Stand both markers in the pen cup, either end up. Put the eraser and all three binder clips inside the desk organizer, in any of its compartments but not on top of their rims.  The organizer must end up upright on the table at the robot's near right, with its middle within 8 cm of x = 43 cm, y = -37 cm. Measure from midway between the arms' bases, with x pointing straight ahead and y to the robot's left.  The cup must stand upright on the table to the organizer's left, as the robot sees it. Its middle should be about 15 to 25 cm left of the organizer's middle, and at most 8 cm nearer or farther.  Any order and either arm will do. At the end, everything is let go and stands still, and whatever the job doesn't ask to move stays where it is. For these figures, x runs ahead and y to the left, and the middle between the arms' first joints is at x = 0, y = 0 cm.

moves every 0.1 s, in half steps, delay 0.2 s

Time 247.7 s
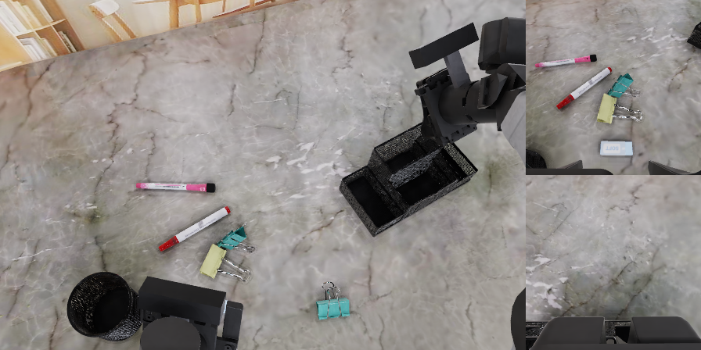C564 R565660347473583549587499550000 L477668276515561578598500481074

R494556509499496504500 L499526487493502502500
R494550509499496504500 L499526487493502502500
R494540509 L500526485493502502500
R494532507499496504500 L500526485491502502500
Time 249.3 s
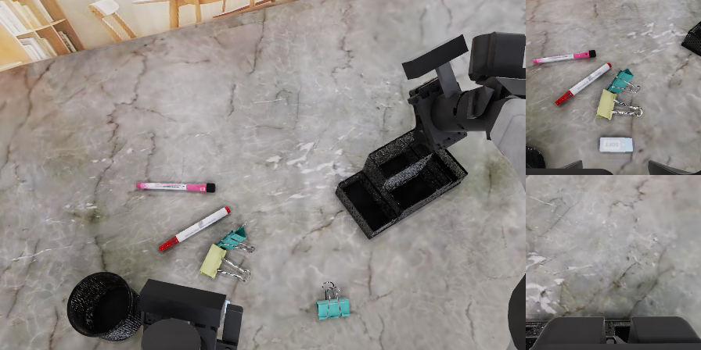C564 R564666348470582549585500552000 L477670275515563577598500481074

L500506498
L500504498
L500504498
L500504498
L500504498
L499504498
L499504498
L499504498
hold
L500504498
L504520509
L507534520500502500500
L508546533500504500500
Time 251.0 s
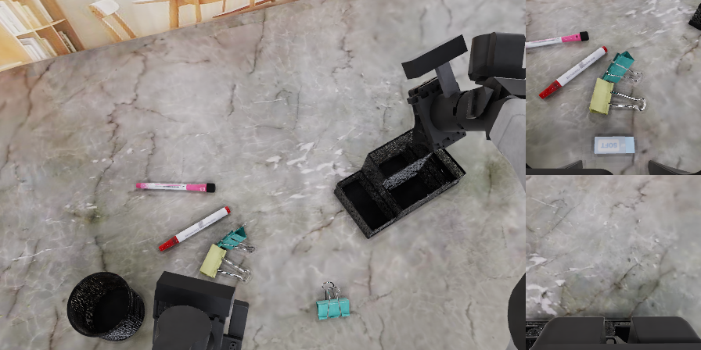C564 R564666349470582550585500552000 L478681278516568572598500478074

L509490544514500495500
L508488539511498497500
L508480541514498495500
L507478537511498497500
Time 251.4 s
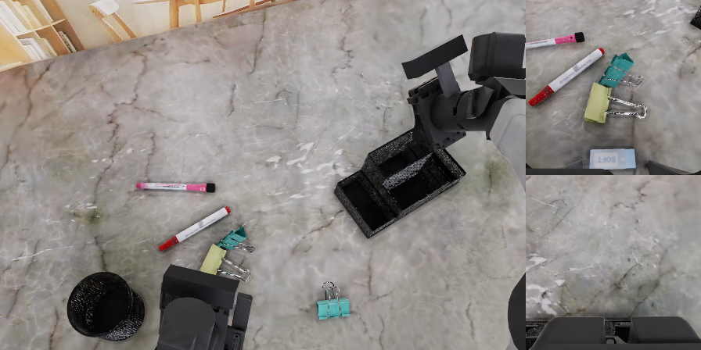C564 R564666349470581550585500552000 L480683281517566574597500478074

L506478533511498499500
L502484525507498498500
L501488519506498500500
L498492514504498499500
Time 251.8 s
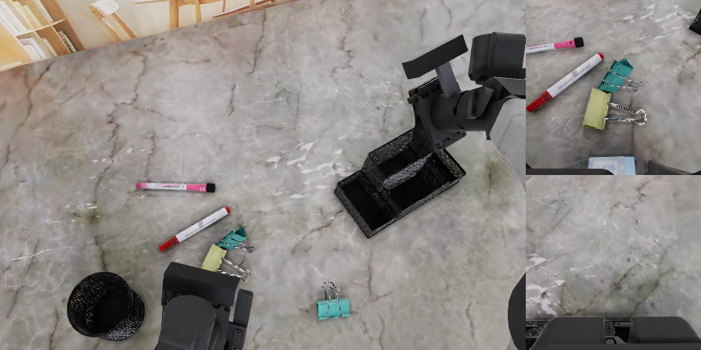C564 R564666349470581550585500552000 L480683283518564575597499477073

L498496510502496500500
L495500505
L495500505
L497500505
L497500505
L497500505
L497500505
L497500505
L497500503
L497500503
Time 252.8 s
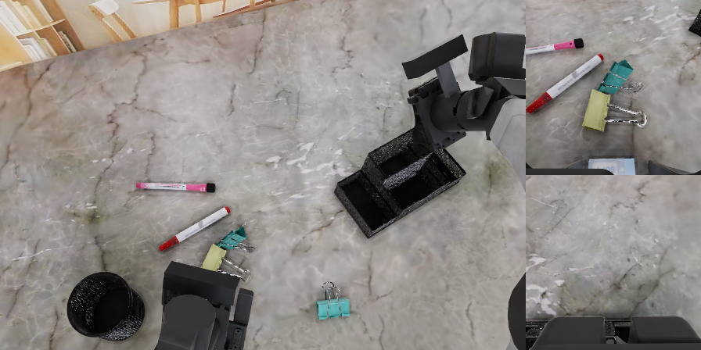C564 R564666349470581550585500552000 L480683283518564575597499477073

L497500503
L495500503
L497500503
L495500503
L495500503
R500500500500502500532 L495500503500498500460
R498500500500502500532 L495500503500498500460
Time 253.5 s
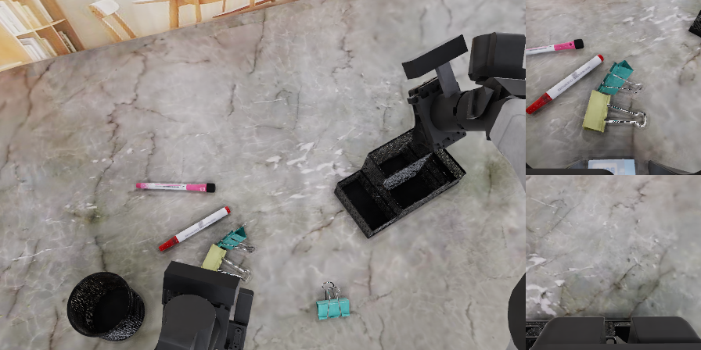C564 R564666349470581550585500552000 L480683283518564575597499477073

R499500498500502500526 L496500501500498500460
R498502491498500501505 L498500501500498500460
R497462487500500502500 L500470506502498499460
R499420487506498501500 L501438513507498498460
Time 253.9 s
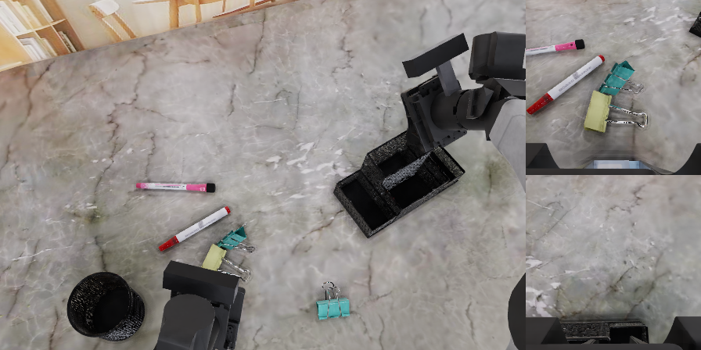C564 R565666350471581552586498552034 L480683283518564575597499478047

R501392480 L518426517502508499490
R501368471 L537414524502520500490
R498376468 L537430524500520502490
R498392460501502502500 L549442519497524503490
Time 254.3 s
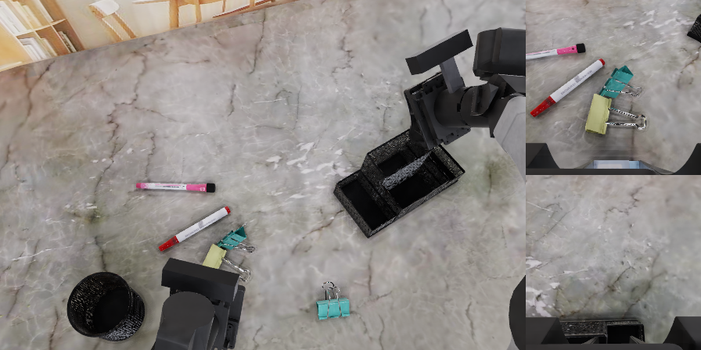C564 R566661351472580553586496551034 L481677286519563576597499476047

R500416452496506501500 L560454515493528504490
R503432449491510502500 L567456519491528504490
R509430440495520503500 L572458527493528502490
R515422434501528504500 L574462527493526502490
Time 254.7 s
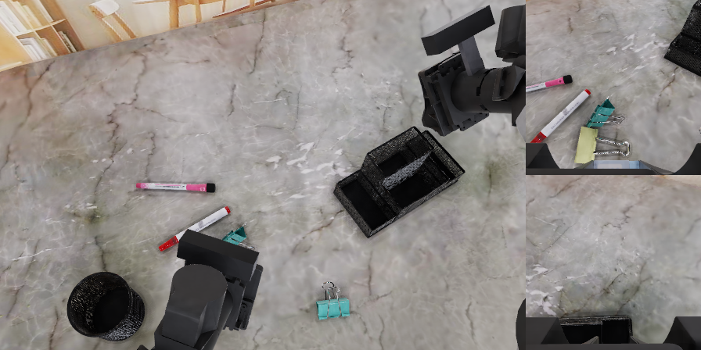C564 R567652349473579555586494551034 L489669292527562574594500466047

R517416426505536505500 L575466528493528504490
R522428415505540505500 L579466531493526502490
R524444415502542507500 L578468533493526502490
R528456416504542507500 L578470533495526503490
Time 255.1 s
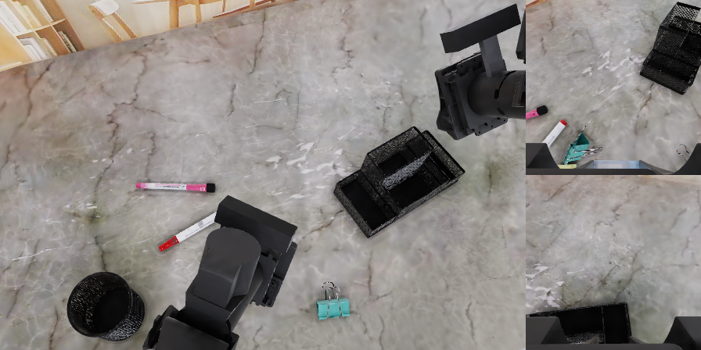C564 R571643342480577560592493539034 L501664299536562570589500455047

R532460417507542506540 L578474533495526503490
R535460414509542506540 L581478531495526505490
R534458416511542505528 L581480531493526504490
R534460416511542505507 L581484529493526504490
